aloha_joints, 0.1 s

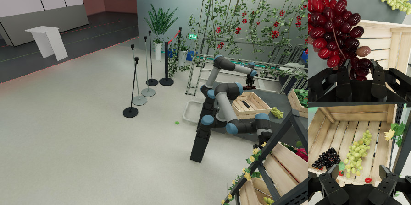R joints -246 -89 100 -167 -103 9, 338 -813 529, 16 -91 -39, -99 -15 -6, 78. L joints -146 -77 95 -106 -117 5, 450 580 247, 23 -39 -89, 44 -77 46, 37. Camera -110 -1486 1349, -28 72 -63, 93 37 0
[-2.550, -1.352, 1.666, -1.852, -2.041, 0.081, 0.43, -4.289, -1.558, 1.738, -2.914, -1.800, 0.158, 0.91]

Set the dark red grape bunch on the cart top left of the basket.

[-2.439, -1.268, 1.552, -1.762, -2.034, 0.205, 0.00, -4.289, -1.558, 1.738, -2.914, -1.800, 0.158, 0.92]
